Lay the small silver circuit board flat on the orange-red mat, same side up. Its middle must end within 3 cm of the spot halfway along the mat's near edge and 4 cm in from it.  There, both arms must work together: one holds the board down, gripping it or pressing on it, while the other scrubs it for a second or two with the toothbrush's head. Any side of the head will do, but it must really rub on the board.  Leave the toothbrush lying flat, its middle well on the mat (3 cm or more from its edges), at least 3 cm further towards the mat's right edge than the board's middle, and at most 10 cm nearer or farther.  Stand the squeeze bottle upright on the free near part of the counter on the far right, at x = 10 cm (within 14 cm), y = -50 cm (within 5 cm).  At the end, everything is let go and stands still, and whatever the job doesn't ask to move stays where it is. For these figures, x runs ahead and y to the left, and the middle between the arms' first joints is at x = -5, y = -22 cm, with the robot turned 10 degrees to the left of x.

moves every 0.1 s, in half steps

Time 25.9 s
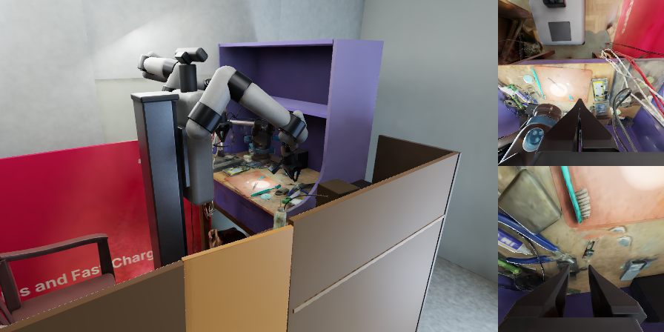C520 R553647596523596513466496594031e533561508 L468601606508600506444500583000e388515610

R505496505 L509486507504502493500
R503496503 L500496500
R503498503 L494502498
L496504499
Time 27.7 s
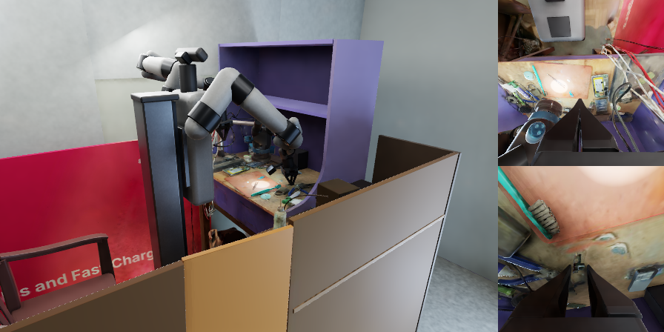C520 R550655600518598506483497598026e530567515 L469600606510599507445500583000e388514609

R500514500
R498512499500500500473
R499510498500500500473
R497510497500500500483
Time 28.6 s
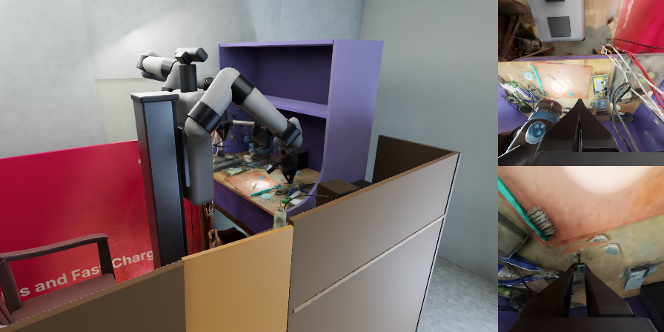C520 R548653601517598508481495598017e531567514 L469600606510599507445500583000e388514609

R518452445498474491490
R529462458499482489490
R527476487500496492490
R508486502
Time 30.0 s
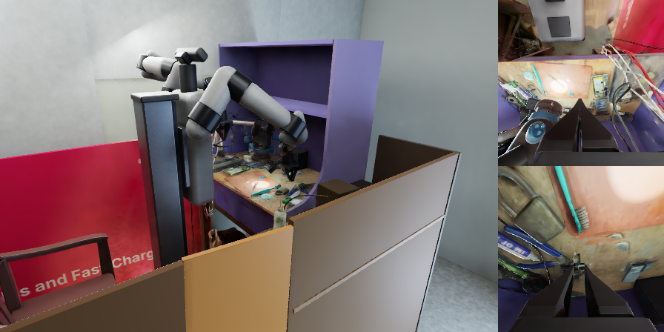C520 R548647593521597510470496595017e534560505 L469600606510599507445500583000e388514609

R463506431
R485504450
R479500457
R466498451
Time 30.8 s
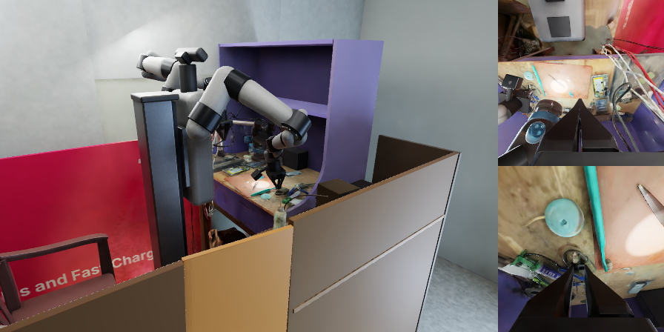C520 R530648573520597511471496596017e533556489 L469600606510599507445500583000e388514609

R445500476499502496490
R440502479497502495490
R428502484
R455504489
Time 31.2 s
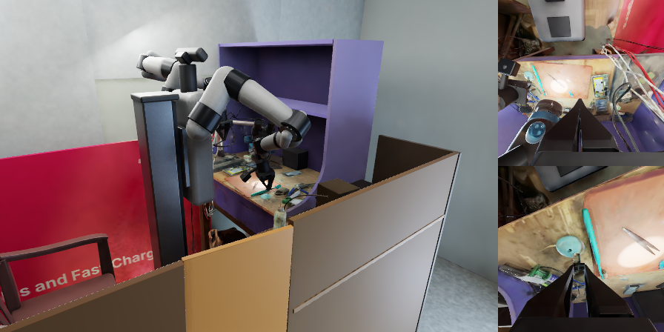C520 R519647570523597510472497596017e533556488 L469600606510599507445500583000e388514609

R453506503498502499490
R438506512
R418510512497500503490
R421512523
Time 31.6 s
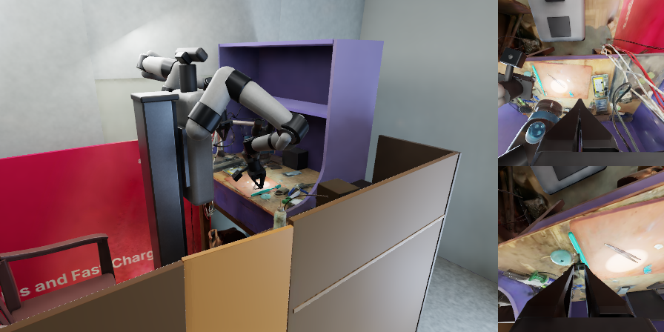C520 R510646573526596510473498596017e532560493 L469600606510599507445500583000e388514609

R431512537
R437514540498500501490
R444516542
R446516549e483530566
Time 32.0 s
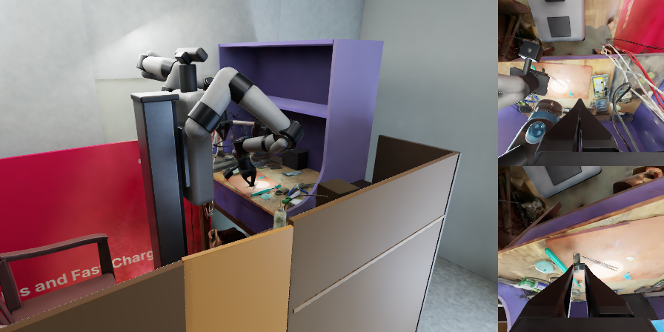C520 R501648582527596509473498596017e530567504 L469600606510599507445500583000e388514609

R448512558e480526571
R460508537
R469508529
R471516527
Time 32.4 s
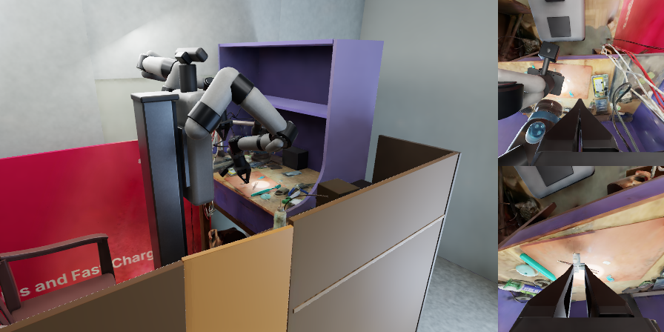C520 R495648591528595510472498596017e527570514 L469600606510599507445500583000e388514609

R469518529496502505490
R465508527498500506490e485504539
R474510520496502505490e488496536
R484506514
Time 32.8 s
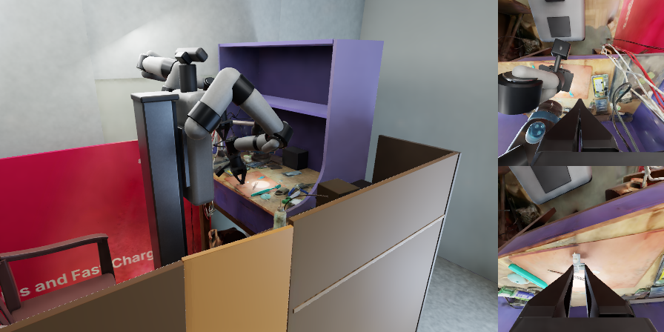C520 R490651596525596508473499596017e525571521 L469600606510599507445500583000e388514609

R496506513
R500512508
R499514504
R493514502e495498511
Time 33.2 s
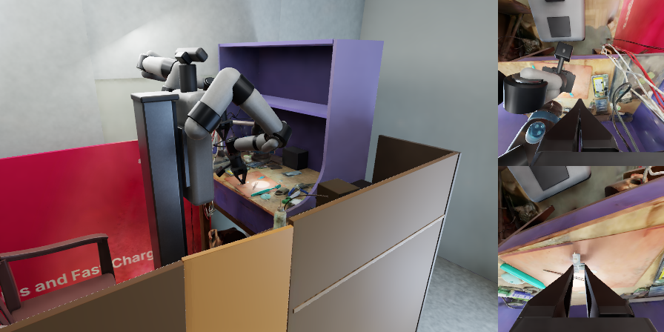C520 R491652597526596509473498596017e524571522 L469600606510599507445500583000e388514609

R493514504e494496513
R495514503
R502508507
R501508502500500500514
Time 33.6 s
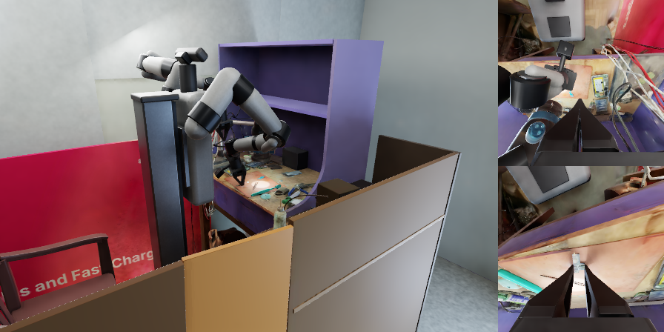C520 R490654598525596508473499596017e523571524 L469600606510599507445500583000e388514609

R501506502500502500512
R502506501499502502510
R496504499
R496504499
R497506497
R499504498
hold
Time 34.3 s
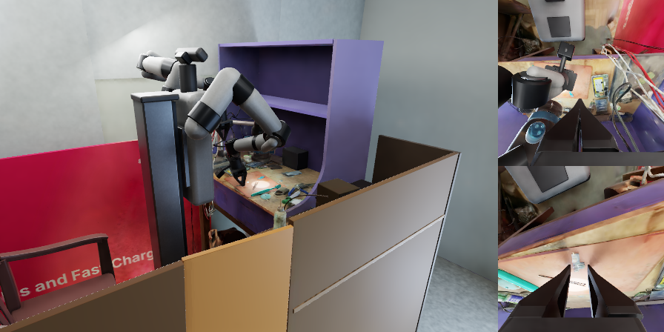C520 R490654598526596509473499596027e523571524 L469600606510599507445500583000e388514609

hold
hold
R495482495501498498500
R493462490501496498500
R498464479502488494500 L501528496502508494500
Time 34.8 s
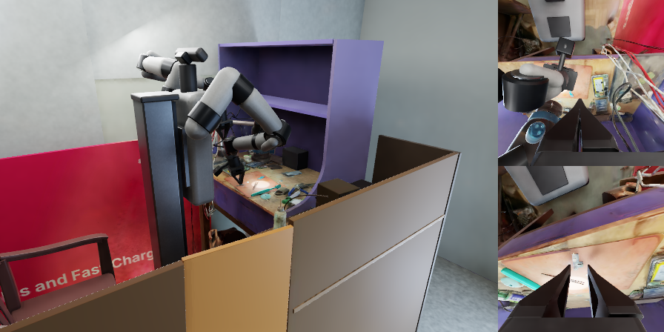C520 R487650597524597510470497595027e524570523 L469601607512599508446500584000e388514609

R523478469504484487500 L502558492505516489500
R532490461504482485500 L499576481503518490500
R523488479505488489500e513464489 L499550481500510494500
R523486484505486489500e513460491 L503548482500512492500
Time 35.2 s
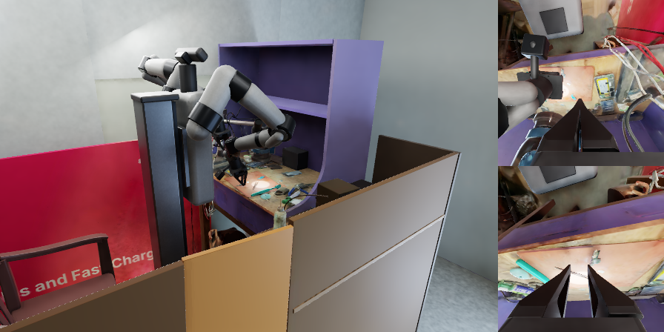C520 R491650590529595514461499592027e527564519 L470613606519598511455499589000e389517611

R526486474506482487500 L509560482504518487500
R527486464506478485500 L503576476501520488500e527520516
R539488459507478483500 L511572476499522487500e534522520
R545486459506478485500 L533558495507528483500
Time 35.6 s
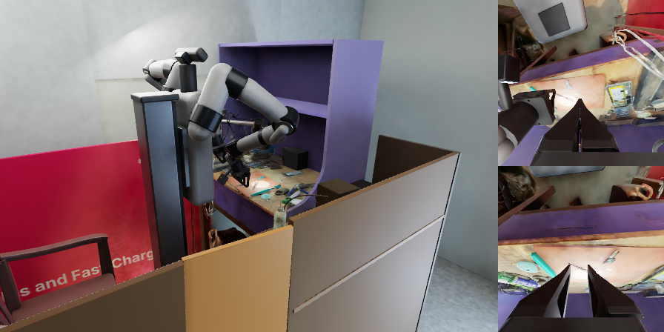C520 R495649583534592521448499585027e530557514 L471627602529595509469501595000e393522614

R543486466506484487500 L538542496505522483500
R551488467505492491494 L513552475498520493500
R552488469504496495494 L517548478498520493500
R555490466 L522540481496520491500
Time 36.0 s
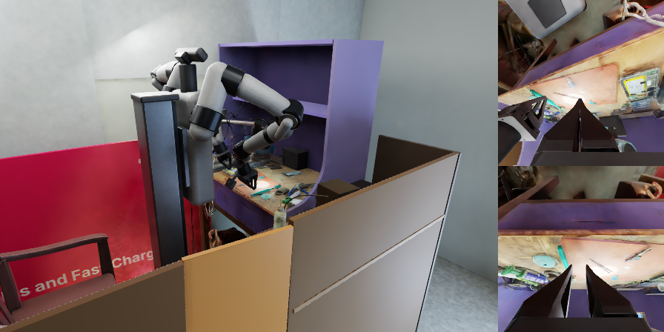C520 R505649575536590524444500583022e532550507 L476636601538592505484501599000e400528619

R543490475 L513534483495516495500
R522490490 L511530484497512495500
R506490502 L515526485498512493500
R501490504 L511524484497512495500
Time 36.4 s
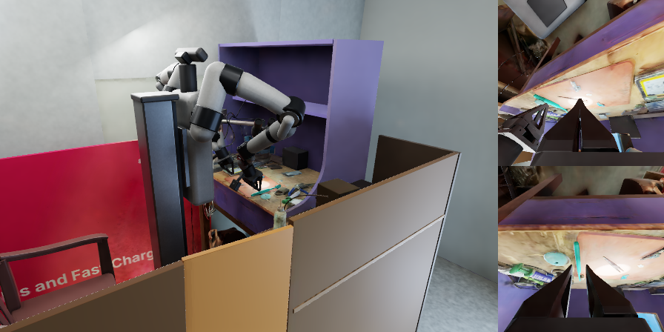C520 R509649572537590524444500583022e532548503 L479641599542591501494502600000e404532622

R501490504 L508522488499508498500e521512506
R498490506 L507516490499506498500
R499490504e501500490 L508508494499506496500
R501492504e501504490 L513506499499506496500
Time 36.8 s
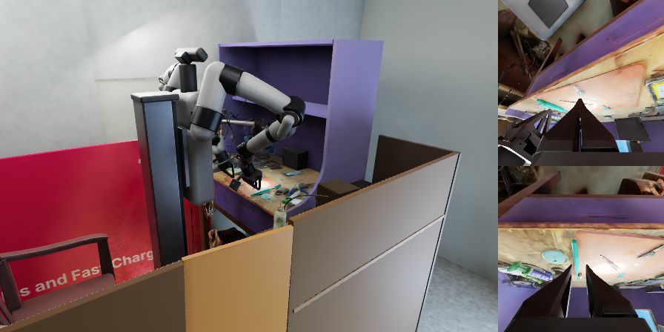C520 R508648573537589526443500582022e532548503 L480644597543590498499503600000e406534623

L509510496499504498500
L508510494499504498500
L508508494499504496500
L505504497
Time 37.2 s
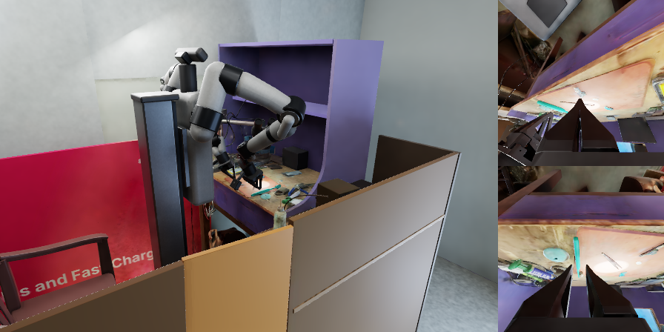C520 R509647573538589526443500582022e532548502 L481646597545589497502503600000e408536623

L503502497
R497502497 L501502496
R497502497 L501502496
R496502499 L501502496
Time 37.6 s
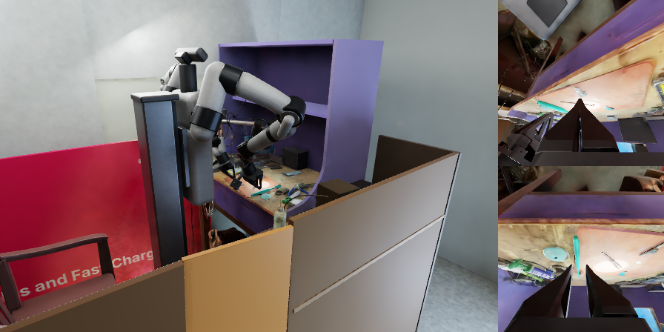C520 R509647573538589526443500582022e532548502 L481646597545589496502503600000e408536623

hold
hold
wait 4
R504518501500498500500 L516514494
R508532502 L532526488
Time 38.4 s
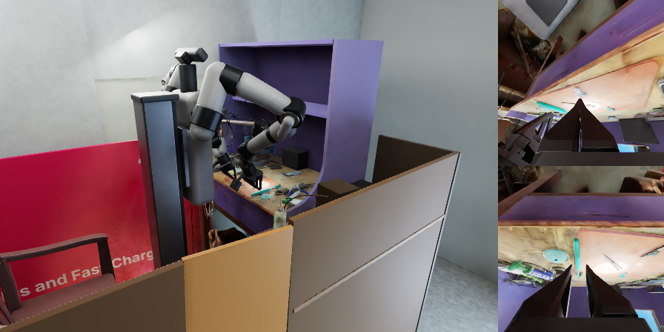C520 R510649572538589525443501582022e532549502 L483648596545589496503503600000e409538624

R508528500 L525522486
R498514506 L505520489
R498512506 L496522499
R503514505 L497524503
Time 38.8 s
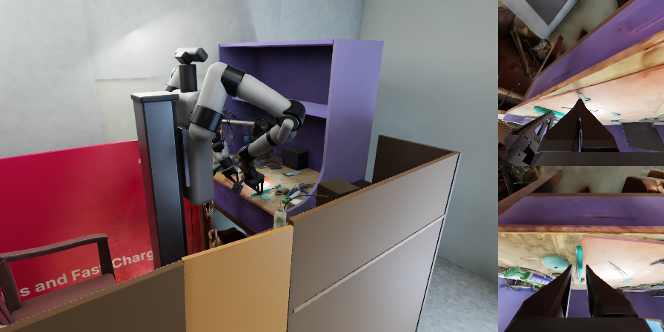C520 R511653572538589525443501582022e532551503 L485652595545589496503504600000e413542625

R503512505 L501520498
R500508506502498501478 L502512501
R498504506502496501478 L499508502
R498502506502498501492 L499508502
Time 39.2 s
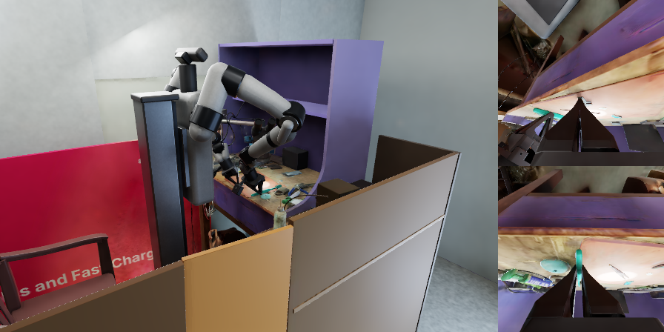C520 R511654572538589525443501582007e532552503 L485653594545589495503504600000e413543625

R499500504502498501493 L499508502
R499500504502498501493 L499508502
R499500504 L499508502
R500492500 L499508502
R504486495 L499508502
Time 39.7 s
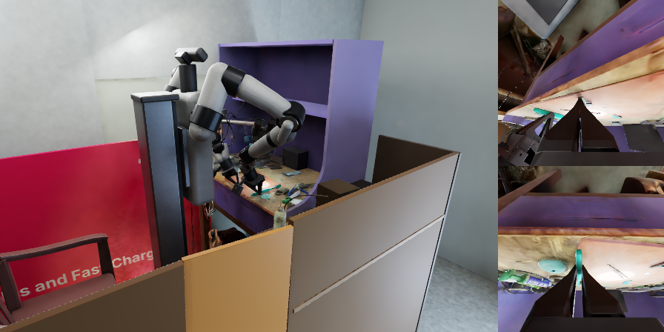C520 R510653573537589526442500582007e532552503 L485653594545589495503504600000e413543625

R505480495 L499508502
R508480494 L499508502
R514480496 L499508502
R514480496 L499508502
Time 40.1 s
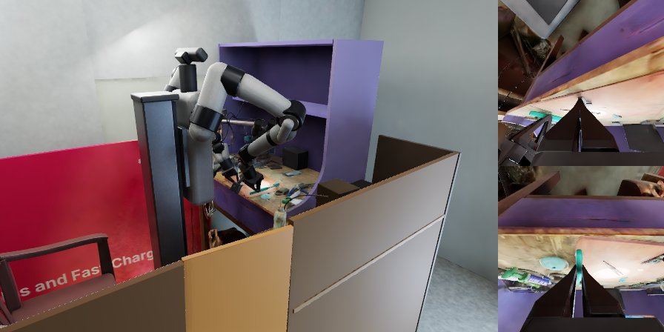C520 R509651573535590527442499581007e532551502 L485653594545589495503504600000e413543625

R512482495 L499508502
R514482494e502486486 L499508502
R512486493e502490486 L499508502
R515488498 L499508502e510498501
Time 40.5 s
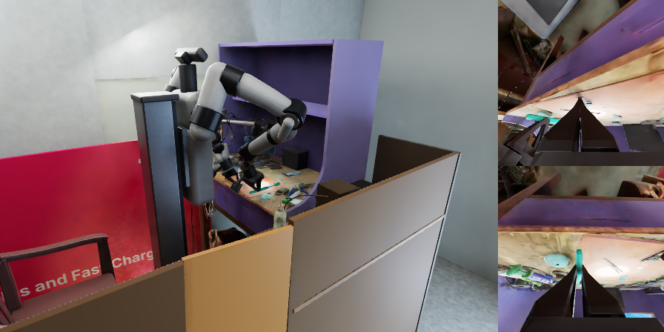C520 R509650571535590527441499581007e533549500 L485653594545589495503504600000e413543625

R510492501 L499508502e510498501
R508492500 L503506505
R509492498 L499508504
R509494498 L501508504
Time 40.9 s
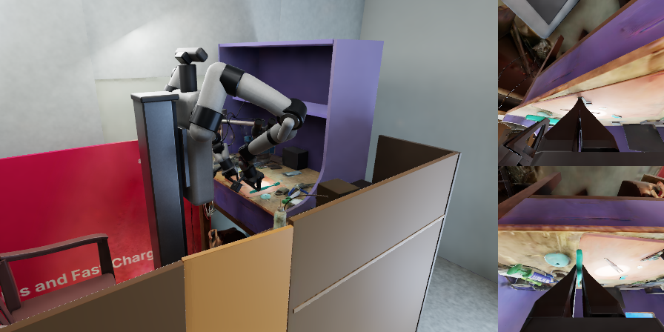C520 R509650571535590526442499581007e533549500 L485653594545589495503504600000e414542625

R510494501 L501506504
R508494502 L499508502
R508494502 L499508504
R504496501 L499508504
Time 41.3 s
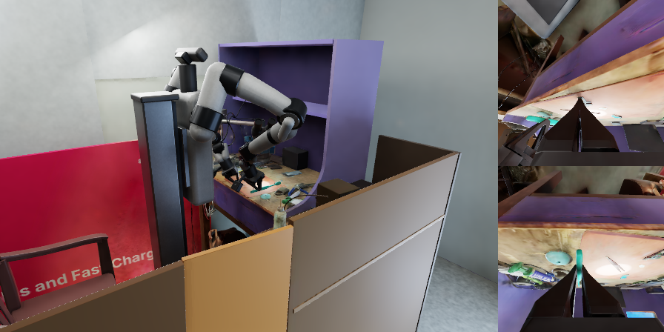C520 R510649571536589526442500581007e533549500 L485653594545589495503504600000e414542625

L501506504
L501506504
L499508504
L499508504
R494500500499486502493 L501506504
R488500499498470501493 L501506504
R488498499498464501493 L499508502
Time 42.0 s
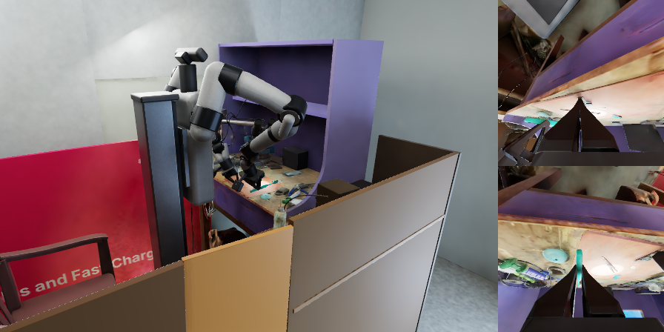C520 R508648572532590530431500573007e533546500 L485653594545589495503504600000e414542625

R487502494496464501493 L499508504
R489504495496464501493 L501506504
R491504495496464501493 L499508504
R488502497495464503493 L499508502
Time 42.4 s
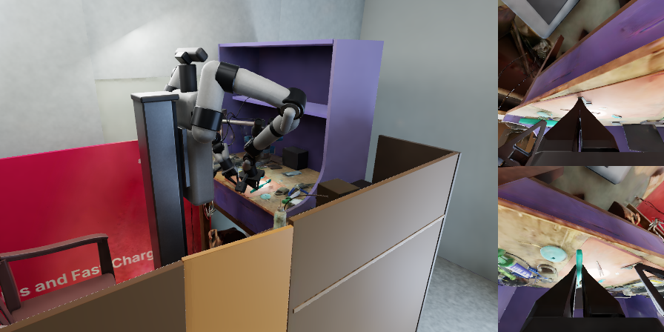C520 R506648571523591534415502553007e532541500 L485653594545589495503504600000e414542625

R486502498497462503493 L501506504
R484502498498462501493e499490504 L501506504
R485504494496462501493e499492502 L499508504
R483502495495464503493 L499508504
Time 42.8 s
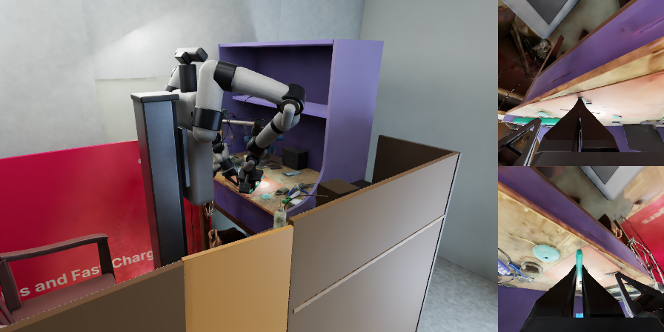C520 R503648570512592537404502528007e532538502 L485653594545589495503504600000e414542625

R489498501498466501493 L499508504
R487500502497464503493 L501506504
R482502497495462503493 L501506504
R483504493493462502493 L499508502
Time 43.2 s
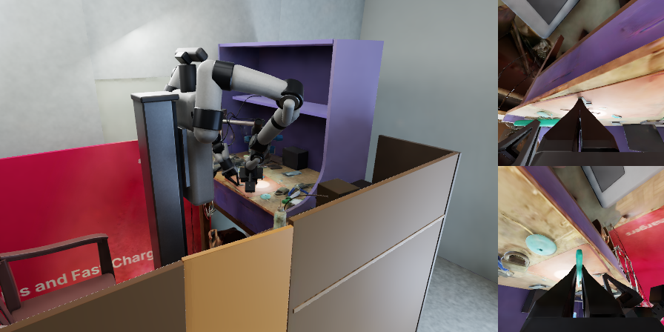C520 R501647571502593537400501503007e531534505 L485653594545589495503504600000e414542625

R483504493495462503493e499498512 L499508502
R485502496495462503493e499502510 L499508504
R483502495495464503493 L499508504
R488510499497480503493 L499508504
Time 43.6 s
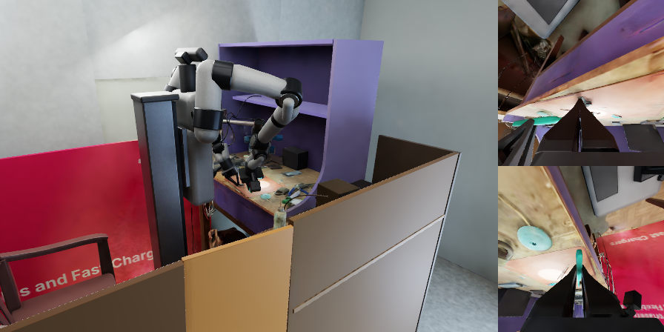C520 R498647570493594534402500479007e530534507 L485653594545589495503504600000e414542625

R494516498498494501493 L501506504
R497520495 L501506504
R491522493 L499508504
R485518500e506526502 L499508504
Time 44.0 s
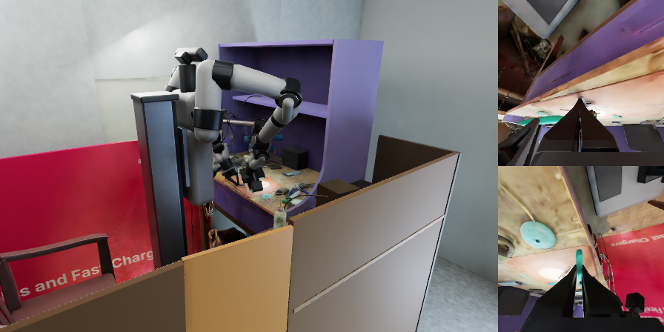C520 R500648571494594534403502477007e530534509 L485653594545589495503504600000e414542625

R480518505495500505493e505530505 L499508504
R484514498496500505493 L501506504
R491514481 L499506504
R491514473495502505493 L499508504
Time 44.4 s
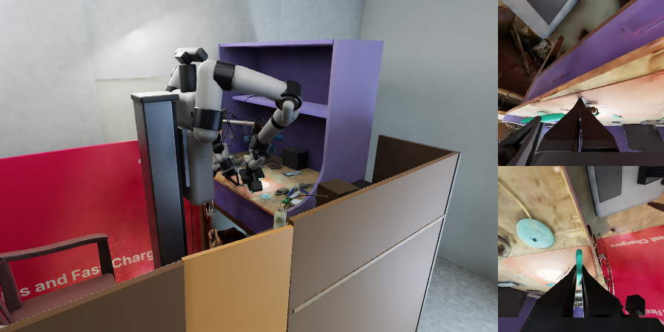C520 R500649572494594533403502476007e531536509 L485653594545589495503504600000e414542625

R491514466493502504493 L499508504
R485510485495500505493 L499506504
R484512498493500504493 L501506504
R483512508493500504493 L501506504
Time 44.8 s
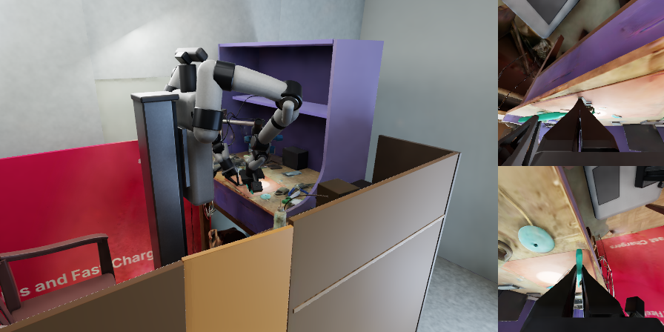C520 R500649571494595531403502476007e531536509 L485653594545589495503504600000e414542625

R482514512493500504493 L499508504
R484514498495502505493 L499508504
R485514479495502505493 L499506504
R488514470495502505493 L499508504
